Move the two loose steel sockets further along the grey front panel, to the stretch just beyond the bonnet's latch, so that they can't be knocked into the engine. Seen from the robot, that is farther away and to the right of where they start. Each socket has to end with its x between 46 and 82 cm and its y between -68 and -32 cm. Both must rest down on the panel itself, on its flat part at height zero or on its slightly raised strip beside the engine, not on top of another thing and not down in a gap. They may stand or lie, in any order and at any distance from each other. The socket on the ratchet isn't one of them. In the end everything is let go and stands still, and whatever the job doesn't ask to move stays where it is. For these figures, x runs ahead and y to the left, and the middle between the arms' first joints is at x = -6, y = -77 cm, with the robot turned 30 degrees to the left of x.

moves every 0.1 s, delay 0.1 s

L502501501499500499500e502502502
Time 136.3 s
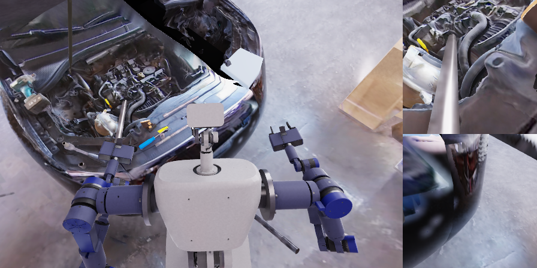C563 R605779406496534594595471515083e633776257 L392767385497536593594531491082e382768234

L509505504497499497500e508509511
L518508507495498494500e516517520
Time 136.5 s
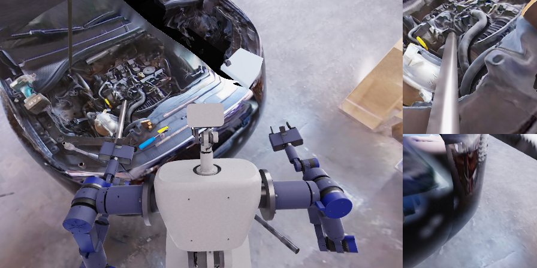C563 R605779406496534594595471515083e633776257 L392768385497538593595531491082e383769235

L528509510493498492500e523522530
L538508511491500491500e530525538
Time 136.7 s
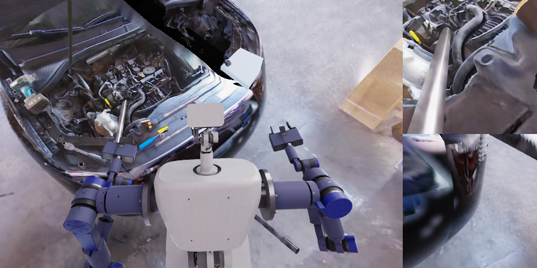C563 R605779406496534594595471515083e633776257 L396770386497542591596526492082e387773240

L548505511490502490500e534525545
L556499510490503490500e536522549
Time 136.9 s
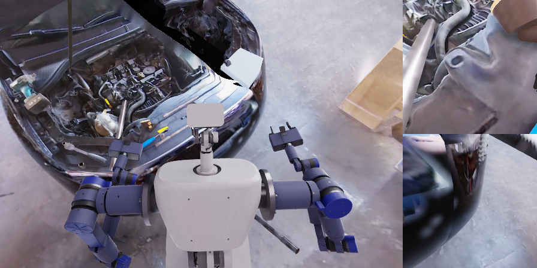C563 R605779406496534594595471515083e633776257 L405772388500549587598518490082e394778248

L560494507490505491500e537518551
L559489503491508493500e535512550
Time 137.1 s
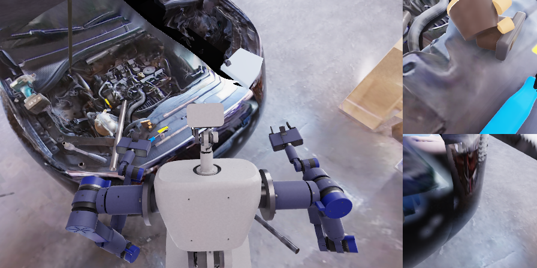C563 R605779406496534594595471515083e633776257 L417773390506556583599510486082e402782259

L555485500493509495500e531508545
L547485498494508496500e526504539
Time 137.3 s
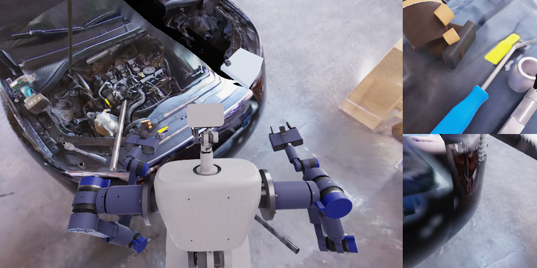C563 R605779406496534594595471515083e633776257 L429771390513561578598504480082e409785269

L535487497496506498500e520501531
L521491498498504499500e511500518
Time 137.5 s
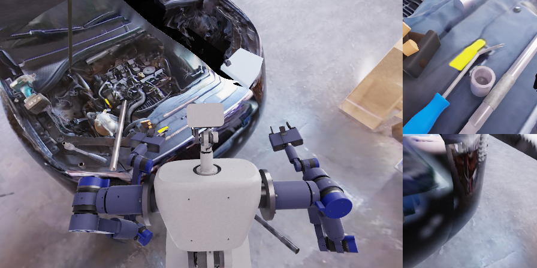C563 R605779406496534594595471515083e633776257 L438768390519563575597501475082e414785276

L509496499e504500509
L502498500
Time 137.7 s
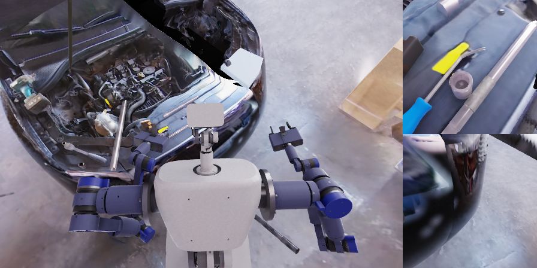C563 R605779406496534594595471515083e633776257 L442767389521564574596500472082e416785279

hold
hold
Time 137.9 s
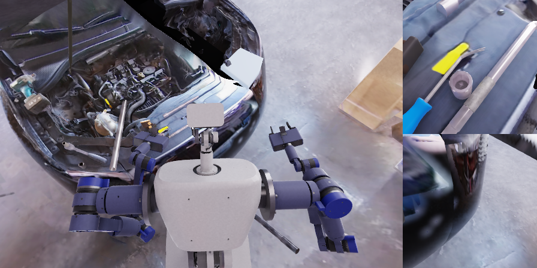C563 R605779406496534594595471515083e633776257 L442766389521564573596500472082e416785280

hold
hold
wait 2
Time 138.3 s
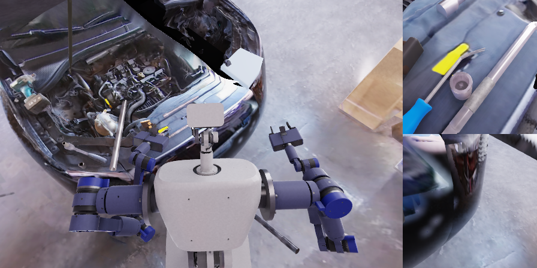C563 R605779406496534594595471515083e633776257 L442766390521564573596500472082e416785280

hold
L501505502500500500460
L501511504500500500460
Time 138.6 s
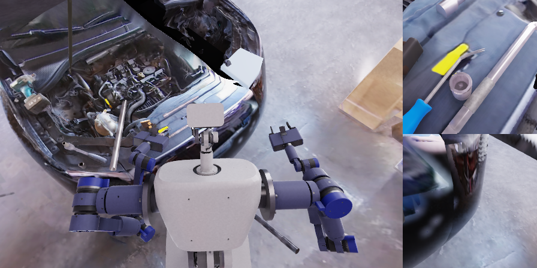C563 R605779406496534594595471515083e633776257 L442766390522564574596500472076e416785280

L500512505500500500472
L500512505500500500488
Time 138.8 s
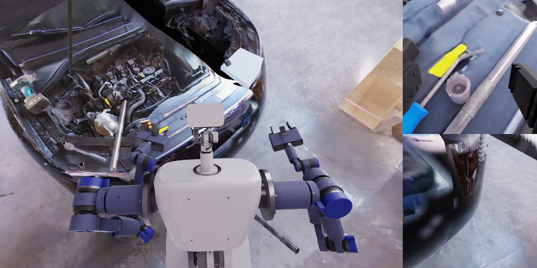C563 R605779406496534594595471515083e633776257 L443768391522564574596500472049e415785278

L500512504500500500495
L500513504
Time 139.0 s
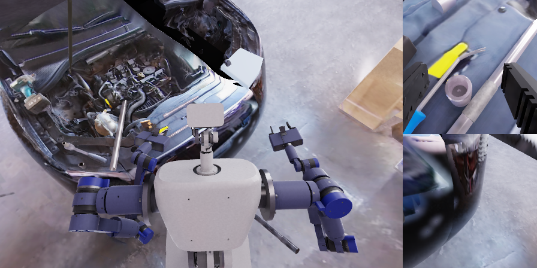C563 R605779406496534594595471515083e633776257 L443771392522564574596500472042e414785277

L500513504
L500512504
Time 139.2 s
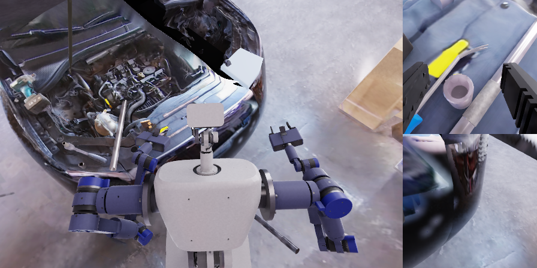C563 R605779406496534594595471515083e633776257 L443774393522564574596500472042e413785275

L500512505
L500512505
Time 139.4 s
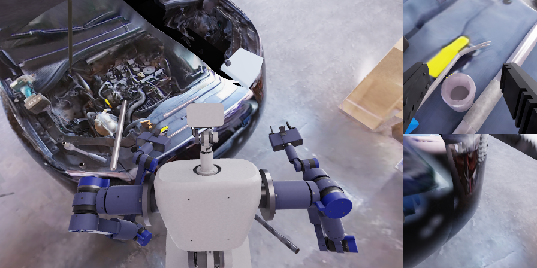C563 R605779406496534594595471515083e633776257 L443776394522564574596500472042e412785274

L500512504
L500511504
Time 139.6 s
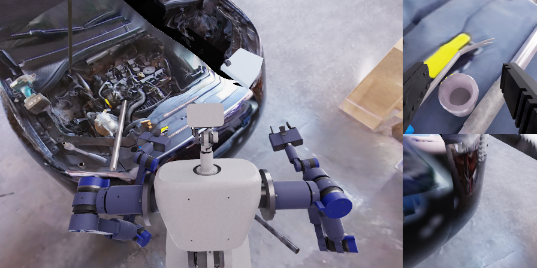C563 R605779406496534594595471515083e633776257 L443779395522564574596500472042e412785273

L500506502500500500471
L500502500500500500471
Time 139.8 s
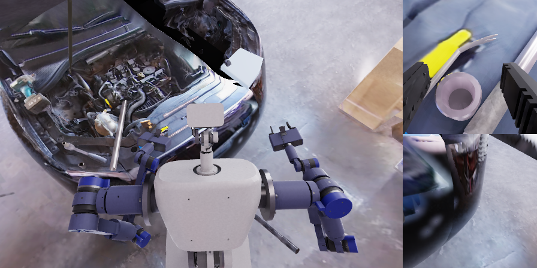C563 R605779406496534594595471515083e633776257 L443781396522564574596500472035e411785273

L500500500500500500484
L500500500500500500488
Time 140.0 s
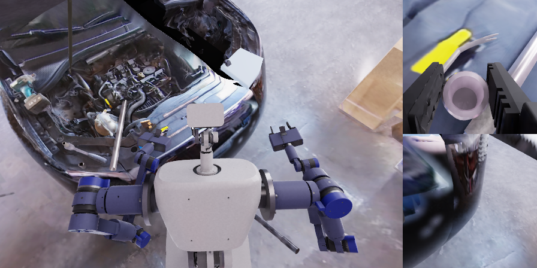C563 R605779406496534594595471515083e633776257 L443781396522564574596500472024e411785273

L500500500500500500488
L500500500500500500488
L500488500
L500476500
